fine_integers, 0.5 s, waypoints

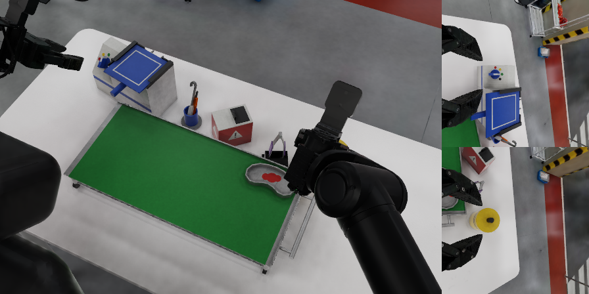R 552 -301 230, 69 -6 -72, -9 -100 -1, 59. L 561 342 196, 69 -13 -71, -18 -98 0, 59. Camera -14 -316 1007, 50 23 -83, 42 -91 0
55152,-30107,22973,28870,-1322,11597,5903,56106,34231,19570,28311,-2629,11608,5857

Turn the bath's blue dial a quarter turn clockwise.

55179,-30104,22969,28875,-1322,11586,5962,54933,34481,21590,28302,-2676,11722,6004
